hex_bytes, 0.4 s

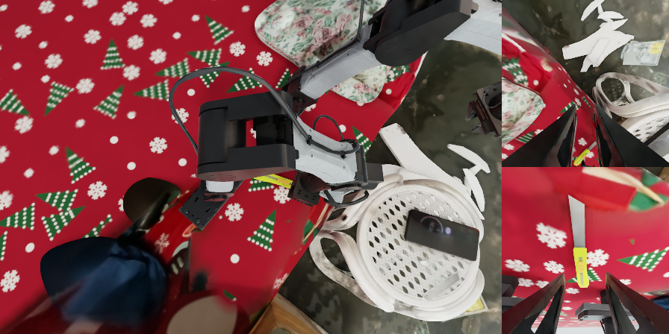R 120 710 126, -22 97 6, -33 -2 -94, 58. L 507 578 244, 14 99 5, 27 1 -96, 27. Camera 1110, 0 97 24, 100 0 0

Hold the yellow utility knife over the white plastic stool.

7FE7FC7F080D81D8016AE800800800800800800BAE
